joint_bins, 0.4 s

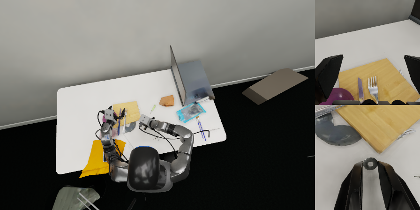R joints -73 -30 77 7 69 28 -2, 297 60 49, 30 63 -72, 91 -41 1, 18. L joints -26 31 24 -25 -18 64 -22, 362 215 167, 92 -23 -32, -23 -97 3, 82. Camera 67 -46 1056, 33 1 -94, -1 -100 -1

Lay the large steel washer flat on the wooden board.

117 167 129 186 123 123 142 49 128 128 128 128 128 128 128 255
